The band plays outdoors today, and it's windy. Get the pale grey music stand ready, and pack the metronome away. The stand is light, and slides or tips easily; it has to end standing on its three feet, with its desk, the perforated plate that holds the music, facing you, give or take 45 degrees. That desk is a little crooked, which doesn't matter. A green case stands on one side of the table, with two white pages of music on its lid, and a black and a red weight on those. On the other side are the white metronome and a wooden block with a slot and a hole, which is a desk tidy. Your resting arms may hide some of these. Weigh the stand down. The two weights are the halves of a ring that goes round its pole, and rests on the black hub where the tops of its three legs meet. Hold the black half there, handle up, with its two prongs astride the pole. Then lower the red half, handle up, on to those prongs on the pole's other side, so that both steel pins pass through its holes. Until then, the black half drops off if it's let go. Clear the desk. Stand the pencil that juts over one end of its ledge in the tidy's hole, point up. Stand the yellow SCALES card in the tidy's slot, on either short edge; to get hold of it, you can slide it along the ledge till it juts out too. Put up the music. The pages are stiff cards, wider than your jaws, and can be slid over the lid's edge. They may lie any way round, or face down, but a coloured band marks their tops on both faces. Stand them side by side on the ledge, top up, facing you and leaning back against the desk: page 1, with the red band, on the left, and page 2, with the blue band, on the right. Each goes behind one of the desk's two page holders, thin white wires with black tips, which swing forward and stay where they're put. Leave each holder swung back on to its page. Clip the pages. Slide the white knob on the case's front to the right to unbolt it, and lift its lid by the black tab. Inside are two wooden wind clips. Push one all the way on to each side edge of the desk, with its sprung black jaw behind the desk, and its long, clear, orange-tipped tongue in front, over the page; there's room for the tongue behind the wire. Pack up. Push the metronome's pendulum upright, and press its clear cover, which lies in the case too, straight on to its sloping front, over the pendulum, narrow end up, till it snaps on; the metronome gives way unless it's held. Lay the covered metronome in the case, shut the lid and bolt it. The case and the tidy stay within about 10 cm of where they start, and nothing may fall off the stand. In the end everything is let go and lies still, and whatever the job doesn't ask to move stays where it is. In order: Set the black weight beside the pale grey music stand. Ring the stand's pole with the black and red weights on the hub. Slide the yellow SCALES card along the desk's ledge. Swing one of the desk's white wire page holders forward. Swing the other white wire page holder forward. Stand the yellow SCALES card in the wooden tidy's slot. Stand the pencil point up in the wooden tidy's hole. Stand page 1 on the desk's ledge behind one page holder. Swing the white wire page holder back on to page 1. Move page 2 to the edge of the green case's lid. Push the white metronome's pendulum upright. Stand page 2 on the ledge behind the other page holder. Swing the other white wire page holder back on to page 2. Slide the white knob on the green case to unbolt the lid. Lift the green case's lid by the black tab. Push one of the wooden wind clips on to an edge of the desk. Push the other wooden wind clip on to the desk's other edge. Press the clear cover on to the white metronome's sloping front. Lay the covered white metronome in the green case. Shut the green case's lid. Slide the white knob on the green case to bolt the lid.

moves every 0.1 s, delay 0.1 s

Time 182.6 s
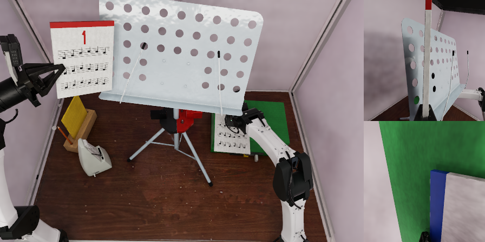C558 R557744416506574567492568427000 L433621362582491557555480419004

R499515492494498499500 L504502495499504500496
R499515492494498499500 L504504496499504500496
R499515492494498499500 L505501493500504501496
R499515492494499499500 L505500493500504501496
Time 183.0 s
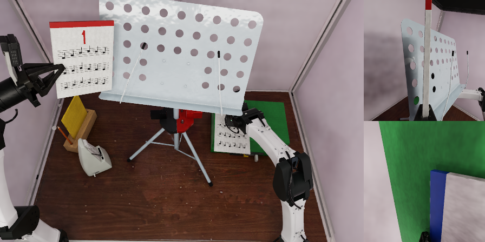C558 R557744416506574567492568427000 L433622362582491557555480419004

R499515492494499499500 L504500492500504501496
R499515492494499499500 L504500493500504500496
R499515492494499499500 L504503495499504500496
R499515492494498499500 L504504496499504500496
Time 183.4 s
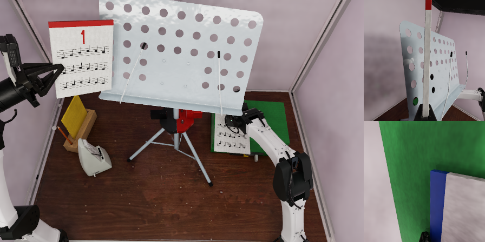C558 R557744416506574567492568427000 L433621362582491557555480419004

R499515492494498499500 L504502494500504501496
R499515492494499499500 L505499491501504501496
R499515492494499499500 L505497489501504501496
R499515492494499499500 L505498490501504500496
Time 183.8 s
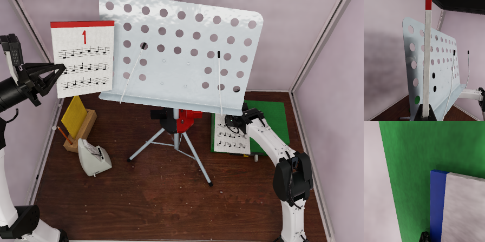C558 R557744416506574567492568427000 L433622363582491557555479419004

R499515492494498499500 L504500492500504500496
R499515492494499499500 L504503495499504500496
R499515492494499499500 L505500493500504501496
R499515492494499499500 L505499492501504501496
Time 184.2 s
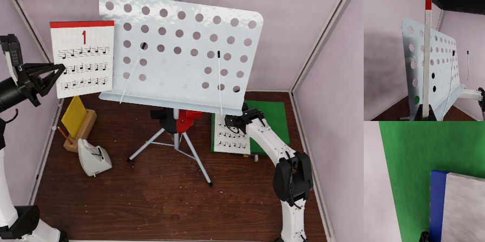C558 R557744416506574567492568427000 L433622363582491557555479419004

R499515492494498499500 L505499492501504501496
R499515492494498499500 L504502493500504500496
R499515492494499499500 L504502494500504500496
R499515492494499499500 L504502494500504500496
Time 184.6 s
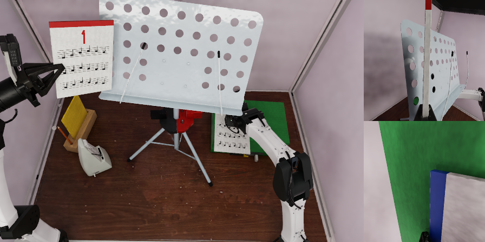C558 R557744416506574567492568427000 L433622362582491557555480419004

R499515492494499499500 L505498491501504501496
R499515492494498499500 L505497490502504501496
R499515492494498499500 L505497489502504501496
R499515492494499499500 L505500492500504500496
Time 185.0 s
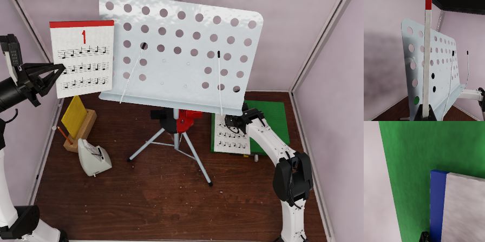C558 R557744416506574567492568427000 L433621362582491557555480419004

R499515492494499500500 L504501493500504500496
R499515492494499499500 L504501493500504500496
R499515492494499499500 L505500492500504501496
R499515492494499499500 L505498490501504501496
R499515492494498499500 L505497489501504501496
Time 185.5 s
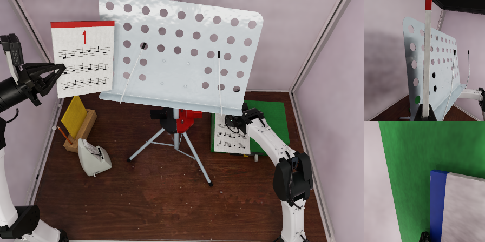C558 R557744416506574567492568427000 L433622363582491557555479419004

R499515492494499499500 L504500492500504500496
R499515492494499499500 L504503494499504500496
R499515492494499499500 L504503495499504500496
R499515492494499499500 L505501493500504501496
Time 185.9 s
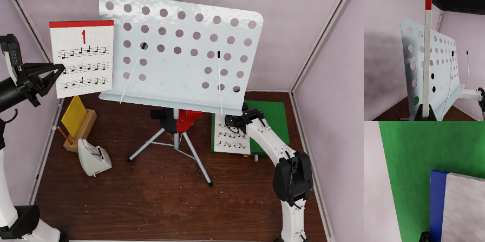C558 R557744416506574567492568427000 L433622363582492557555479419004

R499515492494499499500 L505498490502504501496
R499515492494498499500 L505498490502504501496
R499515492494498499500 L505499492501504500496
R499515492494499499500 L505499492501504500496
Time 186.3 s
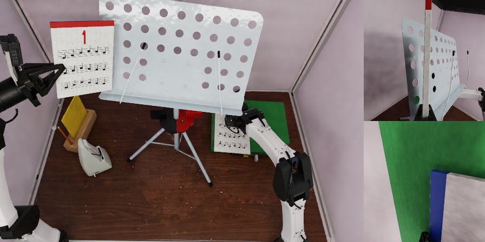C558 R557744416506574567492568427000 L433622363582491557555479419004

R499506493494499500500 L508502494500507499496
R499497494494499500500 L512503496500510498496
R500483491494498499500 L518506499500514495496
R501469491497497499500 L522506499501518493496
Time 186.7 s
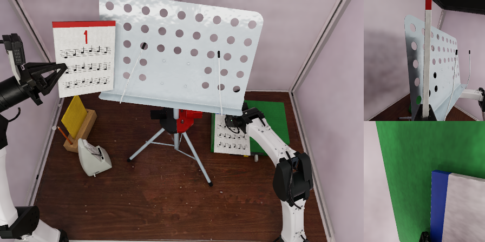C558 R557744414505576564493564424000 L434624365583492556553477418004

R505459479503495498500 L524505498502521492496
R508450469509492497500 L523501500503521492496
R513446450516490498500 L523501501503521491496
R514442441521488499500 L524502502503522491496
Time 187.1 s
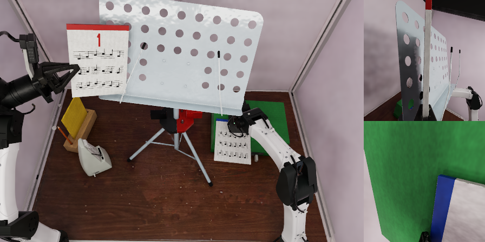C558 R560742399506583556501556417000 L441627368590484541536471411004

R511447442530490504500 L525506503502522492496
R506451448536491509500 L525507503502521492496
R499464455542491514535 L525507500502519493496
R495469460547491518535 L526508499502518494496
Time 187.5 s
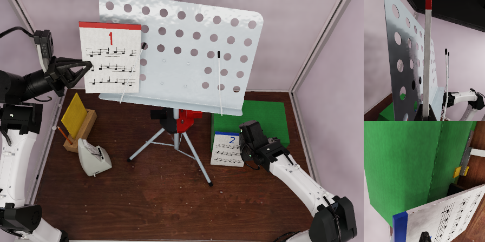C558 R564738373498576565509565424004 L447629372593476527519469407004

R492476471549488520527 L526508498502515496496
R489478479550486521500 L527509497502514497496
R487473497549483520500 L524510495501511498496
R483468507547479519500 L521509494501508498496
